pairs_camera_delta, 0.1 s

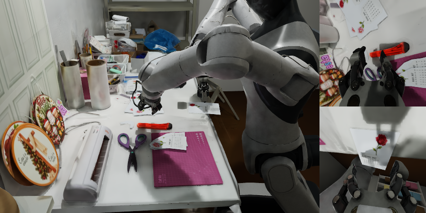R 216 -32 1273, 10 97 21, 9 -22 97, 102. L -45 12 1106, -13 45 88, 86 49 -13, 38. Camera 631, 0 -87 -49

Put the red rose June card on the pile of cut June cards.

R: position x=+19 y=-10 z=+5 rotation rx=-9.5 ry=+1.3 rz=-0.4 grip=-16 | L: position x=+13 y=-1 z=+1 rotation rx=+2.5 ry=+3.7 rz=+7.9 grip=-5
